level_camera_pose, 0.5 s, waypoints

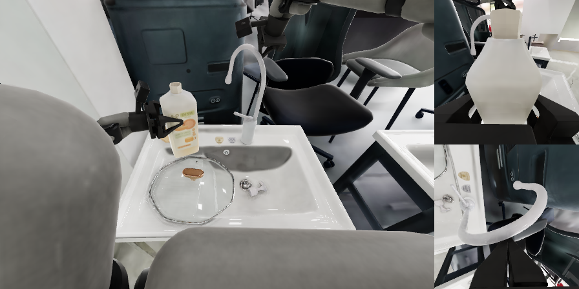R 151 193 603, -10 89 43, -6 -44 89, 0. L -122 311 421, 89 15 42, 43 0 -90, 61. Base. Camera 500, 0 72 69, 100 0 0
R538548401490589543494456589000 L469578355589515542543500410061 B500500500

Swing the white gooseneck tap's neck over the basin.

R526548394479593531481465592000 L469578355589515542543500410020
